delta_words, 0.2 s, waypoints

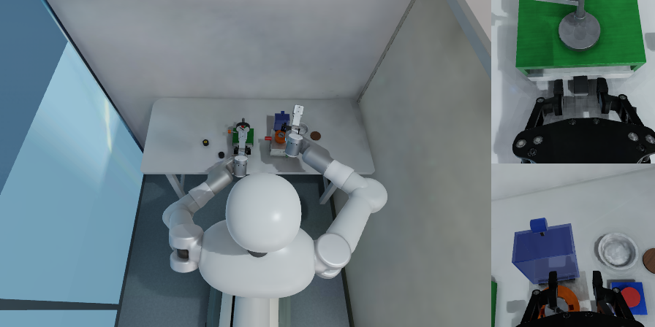R 218 1133 806, 8 58 81, 98 8 -16, 37. L -14 1283 768, 3 64 77, 100 1 -4, 33. Camera 1303, 0 89 47, 100 0 0

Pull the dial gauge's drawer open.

R left 14 up 22 away 26 ccw 2 tipright 2 open 1 L right 1 tipaway 0 close 1
